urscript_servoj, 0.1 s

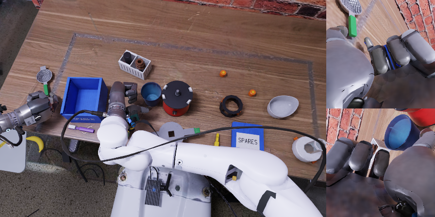R joints -6 -7 -95 -93 -99 -6 76, 496 122 94, 59 -65 -48, -74 -67 1, 87, tips -63 -115 233, -65 -217 233, -20 -138 138, 3 -141 131, 16 -149 122. L joints 88 67 -2 -82 127 13 44, 458 508 40, 85 41 -34, 44 -90 0, 38, tips -72 148 213, -71 195 214, -36 150 119, -14 155 117, 2 161 108. Camera 187 0 810, 36 6 -93, 17 -99 0
servoj([-0.0972, -0.1173, -1.6630, -1.6288, -1.7316, -0.1085, 1.3191]) # right
rq_move(22) # right
set_thumb([-0.063, -0.115, 0.233]) # right
set_index([-0.065, -0.217, 0.233]) # right
set_middle([-0.020, -0.138, 0.138]) # right
set_ring([0.003, -0.141, 0.131]) # right
set_little([0.016, -0.149, 0.122]) # right
servoj([1.5317, 1.1701, -0.0320, -1.4369, 2.2237, 0.2190, 0.7680]) # left
rq_move(153) # left
set_thumb([-0.072, 0.148, 0.213]) # left
set_index([-0.071, 0.195, 0.214]) # left
set_middle([-0.036, 0.150, 0.119]) # left
set_ring([-0.014, 0.155, 0.117]) # left
set_little([0.002, 0.161, 0.108]) # left

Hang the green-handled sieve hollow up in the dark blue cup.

servoj([-0.0969, -0.1061, -1.6640, -1.6329, -1.7342, -0.1077, 1.3293]) # right
rq_move(14) # right
set_index([-0.064, -0.216, 0.233]) # right
rq_move(155) # left
